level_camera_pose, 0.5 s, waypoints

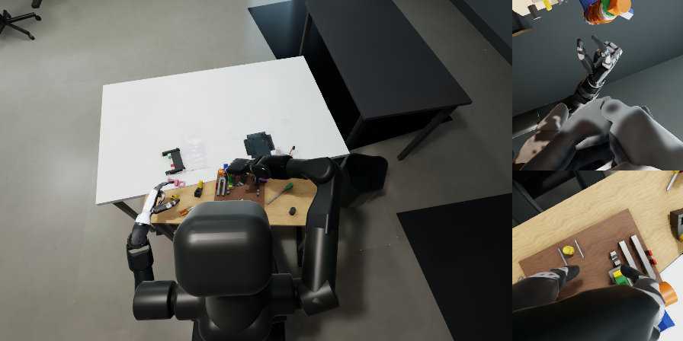R -83 985 469, -17 92 -34, -88 2 48, 43, tips -23 100 166, -25 162 182, -27 98 112, -46 102 113, -63 103 107. L -314 956 409, 95 -17 26, -31 -33 89, 67, tips 47 96 160, 49 182 162, 42 111 103, 62 113 95, 77 117 89. Camera 1125, 1 88 47, 100 -2 0
R479746367483592466412502548043t500500500i500500500m500500500r500500500l500500500 L422739352595483526469467589067t500500500i500500500m500500500r500500500l500500500

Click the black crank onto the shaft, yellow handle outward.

R452761367501600501405501530039 L421739352595483527469467589071t500501500
